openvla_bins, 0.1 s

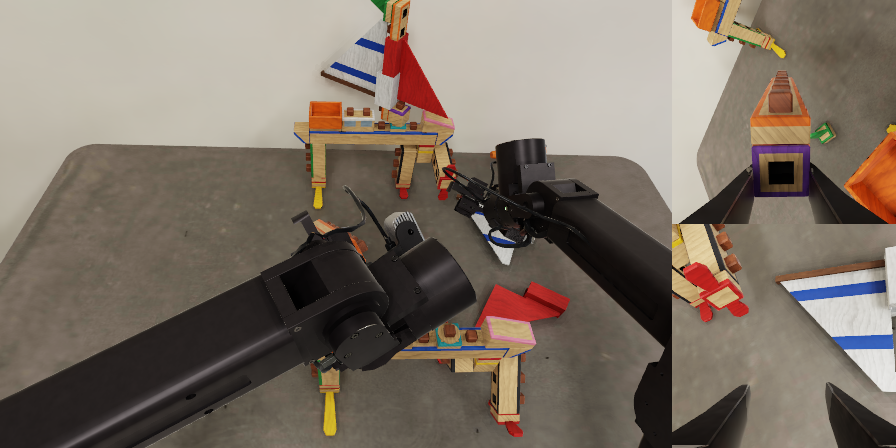R 255 -19 771, 1 2 100, 89 46 -2, 44. L -5 51 521, -14 -18 97, 46 86 22, 31. Camera 716, 1 -65 -76

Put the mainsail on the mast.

138 129 133 128 136 124 132 128 128 128 128 128 128 0
